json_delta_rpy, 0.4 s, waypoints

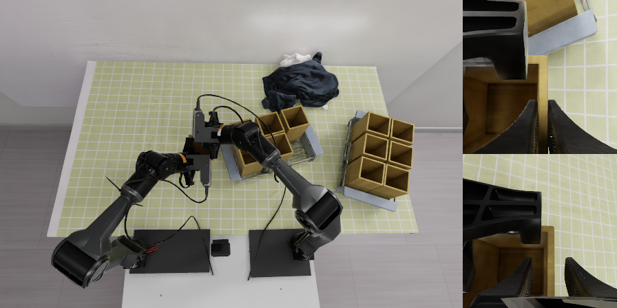R 346 57 231, 32 58 -74, 92 -2 39, 30. L 272 54 201, 33 -44 -83, -92 3 -38, 6. Camera 3 0 982, 35 -5 -94, -4 -100 4

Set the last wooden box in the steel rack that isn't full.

{"right": {"position": {"x": 0.5, "y": 0.0, "z": 0.0}, "rotation": {"roll": -0.1, "pitch": -0.1, "yaw": -0.1}, "grip": 0.26}, "left": {"position": {"x": 0.0, "y": 0.1, "z": 0.0}, "grip": 0.00}}
